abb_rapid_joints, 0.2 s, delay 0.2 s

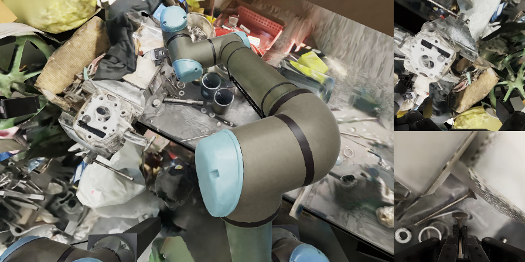R joints 105 -49 80 -124 -90 98, 668 43 14, 5 1 -100, 99 13 6, 5. L joints 73 -127 111 -103 -82 -16, 372 336 426, 49 0 -87, -2 100 -1, 87. Camera 194 15 815, 28 -4 -96, -4 -100 3
T_ROB_R: MoveAbsJ [105.2,-48.7,79.7,-124.4,-90.2,98.2], vmax, fine, tool0;
T_ROB_R: g_MoveTo 5.1;
T_ROB_L: MoveAbsJ [72.6,-126.9,110.9,-103.0,-82.1,-16.0], vmax, fine, tool0;
T_ROB_L: g_MoveTo 86.9;

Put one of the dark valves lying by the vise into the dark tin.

T_ROB_R: MoveAbsJ [105.1,-50.7,77.7,-120.0,-90.1,98.2], vmax, fine, tool0;
T_ROB_R: g_MoveTo 0.2;
T_ROB_L: g_MoveTo 87.6;
